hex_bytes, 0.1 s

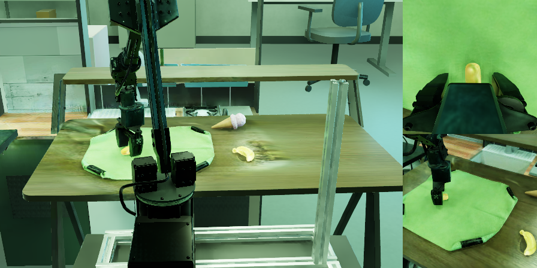R -164 425 974, -1 100 1, 58 2 -82, 55. Camera 445, 0 38 93, 100 0 0

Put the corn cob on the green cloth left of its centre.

80080080080080080014B
